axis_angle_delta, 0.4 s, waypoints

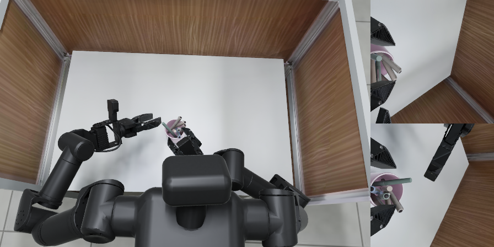R 314 53 184, 69 46 -56, 62 -78 11, 61. L 380 151 177, 48 -76 -44, -46 -65 61, 60. Camera 8 14 1267, 31 1 -95, 4 -100 0

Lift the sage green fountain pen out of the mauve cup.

left position: -0.6 0.0 -0.8; rotation: 0.90 0.27 -0.35 15.9; gripper: 6.0
